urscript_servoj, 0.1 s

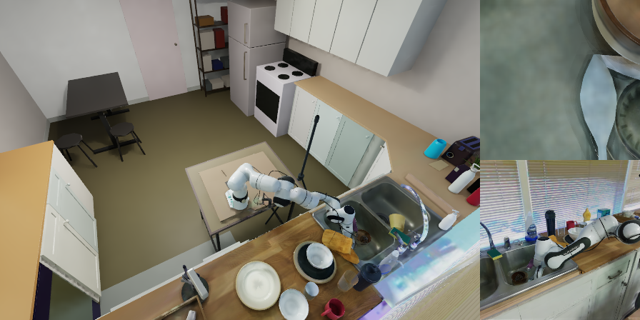R joints 30 73 27 -54 -24 133 40, 565 581 -156, 1 19 -98, 83 -55 -10, 37. Camera 973 -524 1436, -64 34 -69, 47 88 0
servoj([0.5159, 1.2680, 0.4649, -0.9409, -0.4186, 2.3188, 0.7027])
rq_move(136)

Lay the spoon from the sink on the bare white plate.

servoj([0.5125, 1.2647, 0.4681, -0.9492, -0.4170, 2.3168, 0.6992])
rq_move(133)
